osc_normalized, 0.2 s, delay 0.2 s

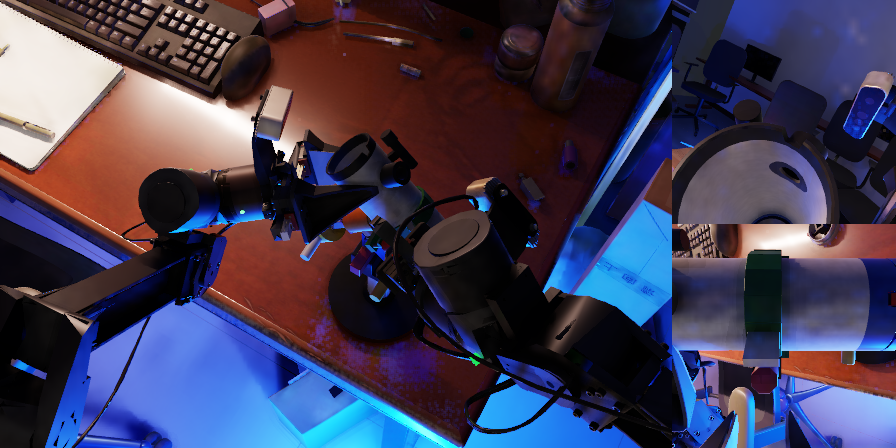R 300 -42 261, 64 37 -67, -35 -64 -68, 25. L 390 -8 269, 4 -97 22, -90 6 43, 56. Camera 2 -4 879, 48 4 -88, 2 -100 -3

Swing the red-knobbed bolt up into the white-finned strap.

[0.000, 0.000, 0.000, 0.000, 0.000, 0.000, 0.42, 0.004, 0.009, -0.002, 0.000, 0.000, 0.000, -0.68]
